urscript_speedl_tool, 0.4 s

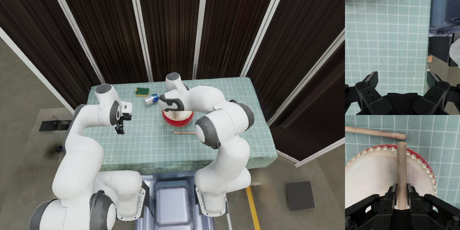R -16 1041 660, -1 100 0, -100 -1 -7, 16. L -305 905 460, 0 100 -4, 5 -4 -100, 85. Camera 1202, -2 86 51, 100 2 0

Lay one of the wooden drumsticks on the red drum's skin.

speedl(in_tool([-0.001, -0.003, 0.003, 0.00, 0.00, 0.01]), a=5) # right
rq_move(254) # right
speedl(in_tool([0.000, 0.000, 0.000, 0.00, 0.00, 0.00]), a=5) # left
rq_move(0) # left
